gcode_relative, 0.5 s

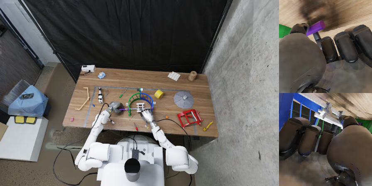R 465 -4 50, 66 25 -71, -72 -9 -69, 11, tips -67 -153 227, -66 -171 228, -31 -138 134, -12 -143 127, 7 -146 125. L 488 176 25, 4 -38 -92, 100 9 0, 14, tips -49 158 217, -49 182 219, -18 147 127, 0 153 117, 17 159 112. Camera -125 -11 1378, 51 2 -86, 5 -100 1

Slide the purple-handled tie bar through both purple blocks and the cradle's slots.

T1 G91 G1 X-0.7 Y0.4 Z0.0 A0.0 B0.0 C0.0 S0.0
T2 G91 G1 X1.9 Y-15.2 Z0.4 A0.0 B0.0 C0.0 S0.0
